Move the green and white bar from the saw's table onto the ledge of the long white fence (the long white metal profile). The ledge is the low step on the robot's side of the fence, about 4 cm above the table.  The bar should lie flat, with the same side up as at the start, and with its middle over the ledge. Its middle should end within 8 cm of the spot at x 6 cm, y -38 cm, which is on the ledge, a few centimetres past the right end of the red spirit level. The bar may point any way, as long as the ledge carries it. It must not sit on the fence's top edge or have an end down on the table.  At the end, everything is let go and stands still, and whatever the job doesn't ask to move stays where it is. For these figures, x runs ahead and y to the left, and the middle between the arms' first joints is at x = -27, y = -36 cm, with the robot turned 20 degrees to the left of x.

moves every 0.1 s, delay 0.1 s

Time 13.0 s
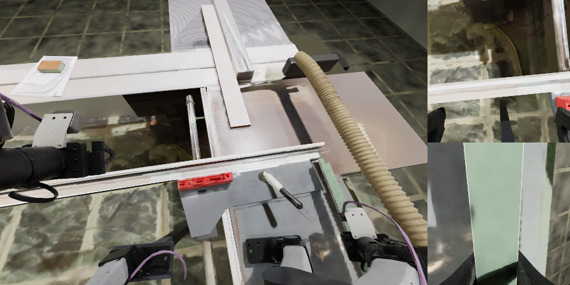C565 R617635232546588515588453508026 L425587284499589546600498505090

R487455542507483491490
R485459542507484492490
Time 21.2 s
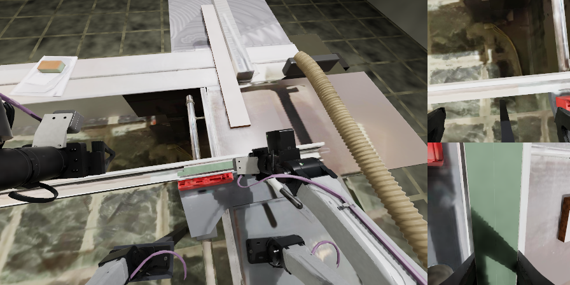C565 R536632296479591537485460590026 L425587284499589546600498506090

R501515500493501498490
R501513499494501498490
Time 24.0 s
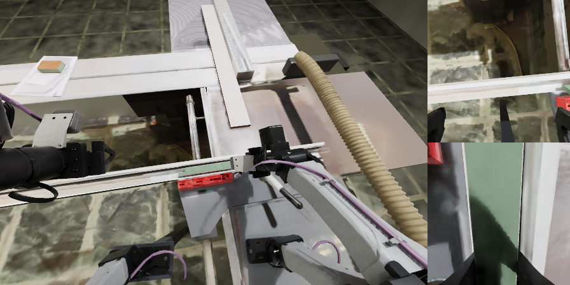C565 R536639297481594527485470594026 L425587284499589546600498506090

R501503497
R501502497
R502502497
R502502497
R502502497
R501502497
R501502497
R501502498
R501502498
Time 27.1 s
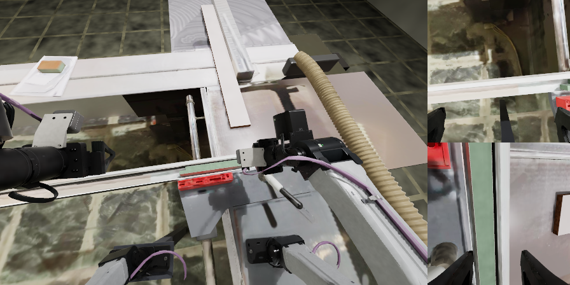C565 R537619296479593529486468594038 L425587284499589546600498506090

R508500481493499497500
R507503485494500497500
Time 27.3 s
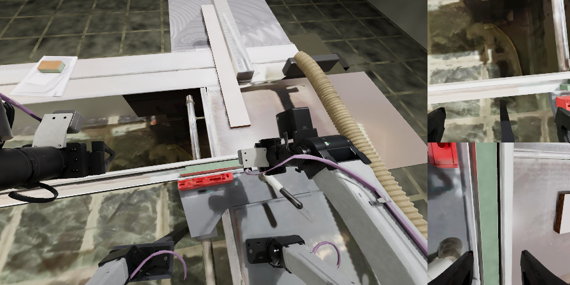C565 R538617294479594527485470594038 L425587284499589546600498506090

R507504488496500497500
R506504490496500497500
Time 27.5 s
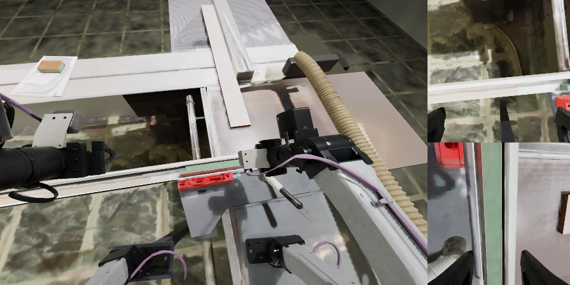C565 R538617293480595525485471595038 L425587284499589546600498506090

R506504490497500497500
R506503491497500497500
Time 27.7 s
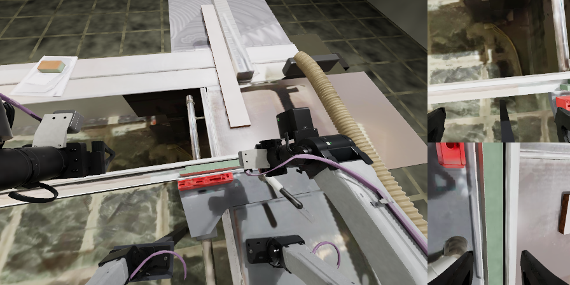C565 R538617293480595525485472595038 L425587284499589546600498506090

R506503491497500497500
R506503491497500497500
R506503491497501497500
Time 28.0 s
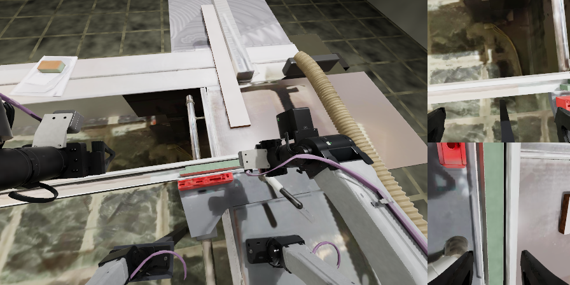C565 R538617293480595525485472595038 L425587284499589546600498506090

R506504492497501497500
R506504492497501497500
R506504492497500497500
R506504492498500497500
R506504492497500497500
R506504492497501497500
R506504492497500497500
R506504492497501497500
R506504492497501497500
R506504492497501497500
R506504492497500497500
R506504492498500497500
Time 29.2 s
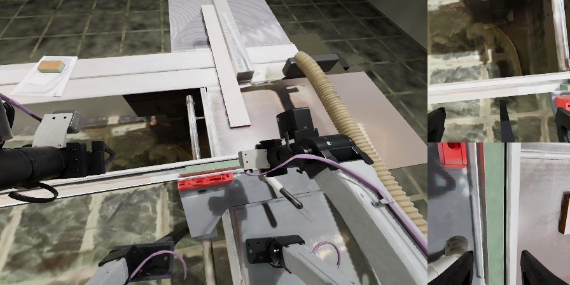C565 R538617293480595524485472595038 L425587284499589546600498506090

R506503493498501498500
R506503493498501498500
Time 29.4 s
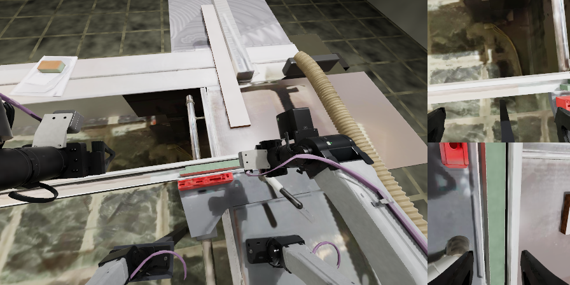C565 R538617292480595524485472595038 L425587284499589546600498506090

R505504493498501498500
R505504493498500498500
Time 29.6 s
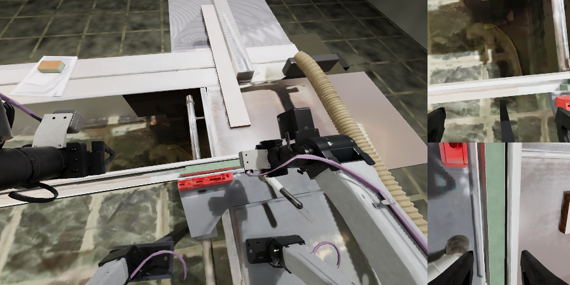C565 R539617292480595525485472595038 L425587284499589546600498506090

done
